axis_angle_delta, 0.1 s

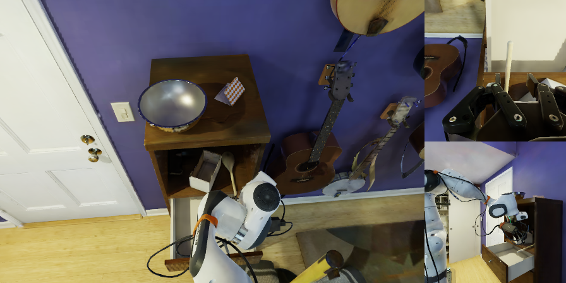R 518 -179 298, 42 8 -91, -11 99 3, 45. Camera 94 -65 1204, 61 -2 -79, -3 -100 0

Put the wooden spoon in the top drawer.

position: 2.0 0.6 -1.1; rotation: -0.86 0.14 -0.50 1.0; gripper: 4.5
